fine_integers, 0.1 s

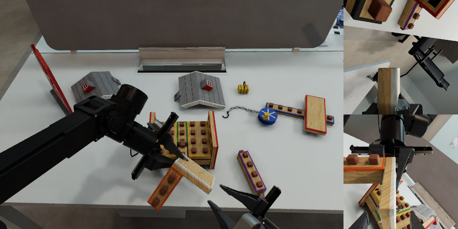R 200 -74 202, 68 73 5, 56 -56 61, 38. L 294 1 180, -15 -79 -59, 55 -56 61, 16. Camera -1 -1 701, 64 4 -77, 2 -100 -3
20015,-7365,20217,-15375,-14084,-21881,3849,29360,80,18002,21719,5782,-4893,1557

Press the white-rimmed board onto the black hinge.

19438,-7864,19847,-15524,-14204,-21765,3844,29350,72,18016,21711,5777,-4902,0
